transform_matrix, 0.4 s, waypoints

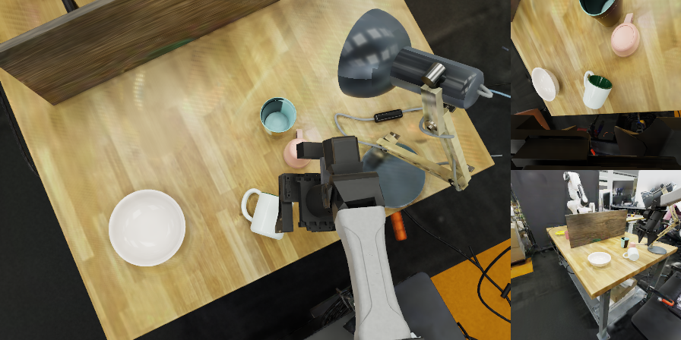R 384 -91 136, 18 36 -91, -41 -82 -40, 74. Camera 388 -4 1135, 13 -7 -99, -48 -88 0
matrix: 0.895 -0.407 0.184 0.384 -0.446 -0.819 0.361 -0.091 0.004 -0.405 -0.914 0.136; gripper: 0.074

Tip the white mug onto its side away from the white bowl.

matrix: 0.744 -0.637 0.201 0.403 -0.643 -0.602 0.473 -0.095 -0.180 -0.481 -0.858 0.140
